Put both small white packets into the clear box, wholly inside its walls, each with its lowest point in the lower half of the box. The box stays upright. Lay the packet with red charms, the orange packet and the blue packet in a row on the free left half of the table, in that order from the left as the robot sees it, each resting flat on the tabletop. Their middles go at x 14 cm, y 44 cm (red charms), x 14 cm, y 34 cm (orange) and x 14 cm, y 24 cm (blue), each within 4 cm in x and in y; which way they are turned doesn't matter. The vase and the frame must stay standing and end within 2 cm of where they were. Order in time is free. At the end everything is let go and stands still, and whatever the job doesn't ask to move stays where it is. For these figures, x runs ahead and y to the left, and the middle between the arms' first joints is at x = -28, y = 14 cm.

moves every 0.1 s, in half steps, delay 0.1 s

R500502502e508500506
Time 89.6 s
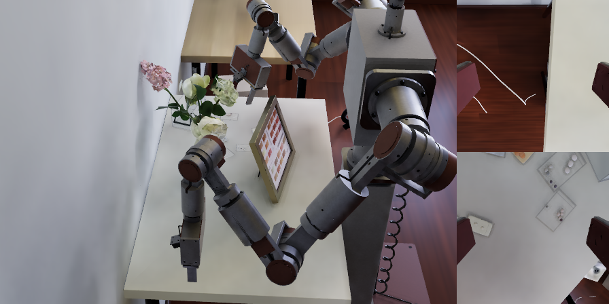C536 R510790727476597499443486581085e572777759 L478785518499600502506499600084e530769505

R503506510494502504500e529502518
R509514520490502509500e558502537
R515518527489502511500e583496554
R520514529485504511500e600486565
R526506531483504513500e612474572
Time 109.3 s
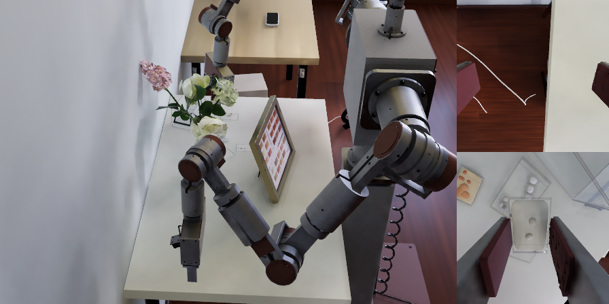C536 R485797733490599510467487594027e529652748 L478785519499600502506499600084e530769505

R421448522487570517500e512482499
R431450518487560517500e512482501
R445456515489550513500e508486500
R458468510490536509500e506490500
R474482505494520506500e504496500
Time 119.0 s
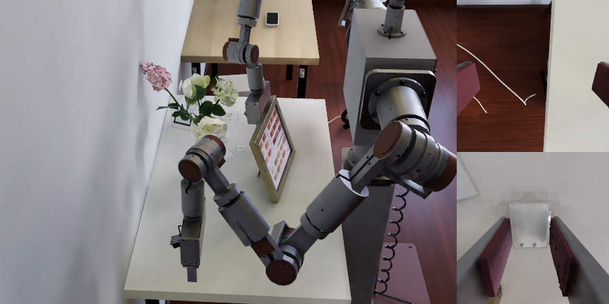C536 R528812703513599496531500595028e523666749 L478785519499600502506499600084e530769505

R288414613510528532500e555442563
R339418599505524526500e549454551
R434460544501510510500e523480523
R488492509
hold
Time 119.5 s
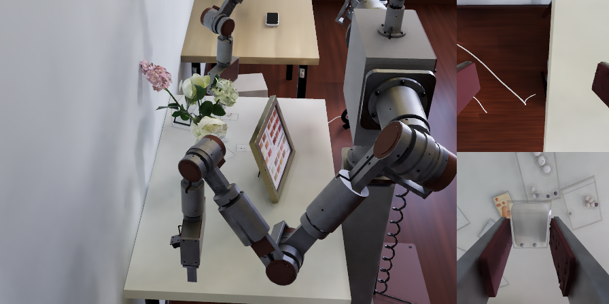C536 R493797722495600500545502589028e532657759 L478785519499600502506499600084e530769505

hold
hold
R456494508504494506500e496506496
R365478531509486520500e488520497
R311460552513482527500e486532499
R352464550513488519500e488528501
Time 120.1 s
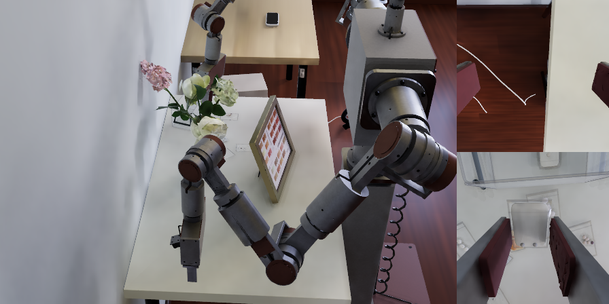C536 R474794727486599504538502592028e531660759 L478785519499600502506499600084e530769505

R443486521504496508500e494512500
R492498502
hold
hold
hold
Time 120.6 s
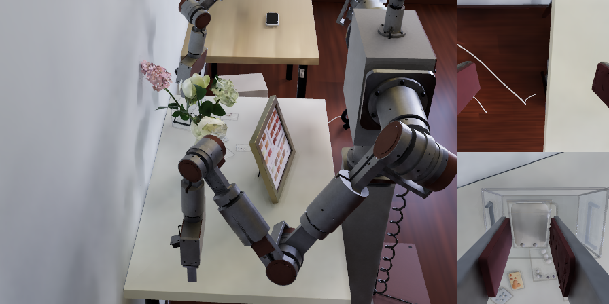C536 R461790731479597508534500594028e528664758 L478785519499600502506499600084e530769505

R504532498500500498500e485510483
R508594496e459530446
R506630498e442546419
R500600500e454542432
R498540500e480520471
R500508500
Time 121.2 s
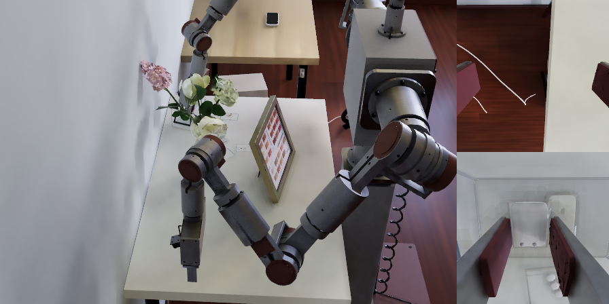C536 R463812731480598507534500594028e520671746 L478785519499600502506499600084e530769505

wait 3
R500504500
R500508500
R500508500
R500508498
R500506498
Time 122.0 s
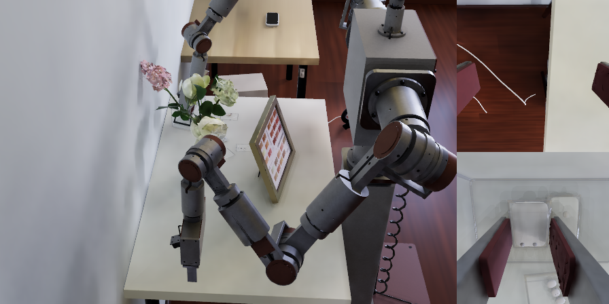C536 R462814731480598507534500594028e519672745 L478785519499600502506499600084e530769505

R500504500500500502514
R500502500500500502510
hold
hold
R500488500500500500514
